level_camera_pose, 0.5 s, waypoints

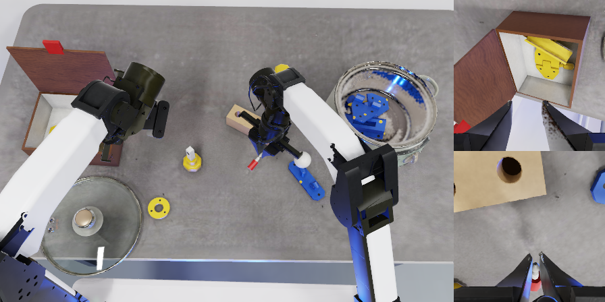R 91 824 364, -13 98 -17, 75 -2 -66, 6. L -239 656 373, -45 77 46, -20 42 -89, 27. Camera 882, 1 91 41, 100 -1 0
R523706341487598483575498434006 L440664343455577546480542411027

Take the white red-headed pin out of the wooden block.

R519710335468589467571500430000
